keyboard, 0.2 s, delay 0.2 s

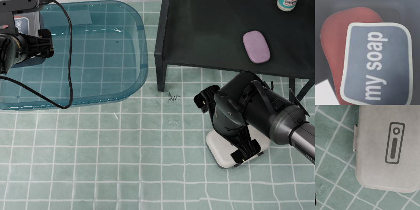R 131 787 270, 1 99 10, 52 8 -85, 99. L -280 758 444, -8 84 53, 99 0 15, 88. Camera 890, 0 93 38, 100 0 0

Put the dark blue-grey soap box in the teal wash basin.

L> x41
